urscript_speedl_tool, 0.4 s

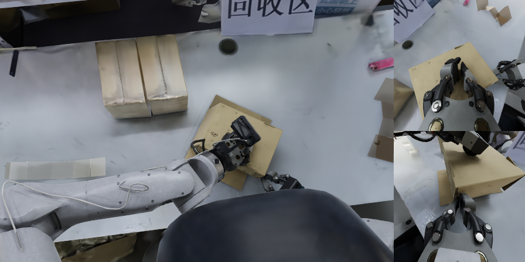R 180 906 85, -74 25 63, 65 -2 76, 0. L 142 834 171, 69 49 53, 60 1 -80, 0. Camera 969, 0 97 23, 100 0 0

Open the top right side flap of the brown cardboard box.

speedl(in_tool([0.003, -0.047, -0.013, 0.00, 0.00, 0.00]), a=5) # right
rq_move(255) # right
speedl(in_tool([0.001, 0.000, 0.000, 0.00, 0.00, 0.00]), a=5) # left
rq_move(255) # left
